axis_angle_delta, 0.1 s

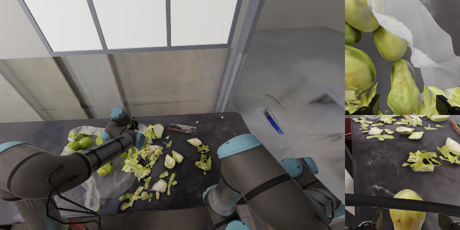R 283 -484 107, 23 60 -77, 93 -36 0, 87. L 623 177 112, 22 -9 -97, 90 -37 24, 87. Camera -44 -50 974, 70 -5 -71, -8 -100 -1

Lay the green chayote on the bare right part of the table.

right position: 0.0 0.0 0.0; rotation: -0.94 -0.32 0.10 0.1; gripper: 8.8
left position: 0.0 0.0 0.0; gripper: 8.6
